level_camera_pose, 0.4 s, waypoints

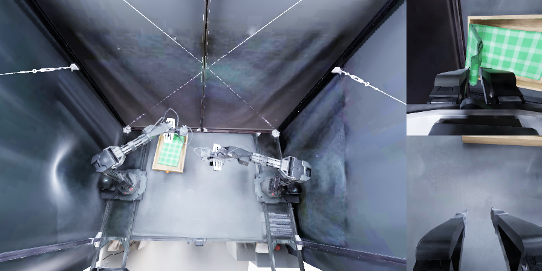R 59 1018 323, -48 88 5, 3 -4 100, 25. L -181 1032 523, 4 94 33, -9 33 -94, 12. Camera 1245, 2 90 44, 100 -3 0
R515755331452588505503496600025 L455758381504594533491533406012

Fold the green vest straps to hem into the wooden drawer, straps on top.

R519757330457590500503501600026 L454765368505592538489538408000
